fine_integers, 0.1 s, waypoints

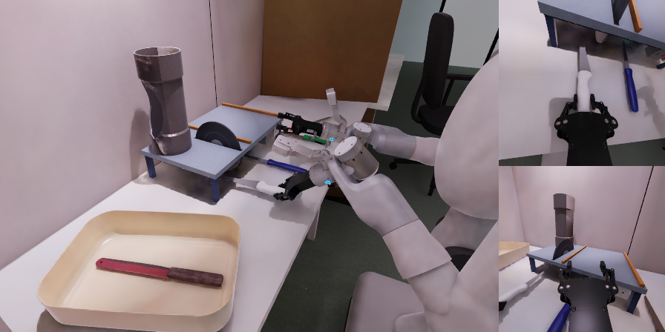R 560 -140 151, 93 32 18, 31 -95 8, 69. L 473 68 35, 71 -14 -69, 1 -98 22, 30. Camera 257 703 541, 38 -76 -54, -89 -45 0
56030,-13951,15056,-18549,-3916,-22550,6940,47274,6840,3534,27128,1461,11294,2994

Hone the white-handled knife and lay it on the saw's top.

56030,-13951,15056,-18549,-3916,-22550,6940,46380,7512,4534,25840,1841,10594,0
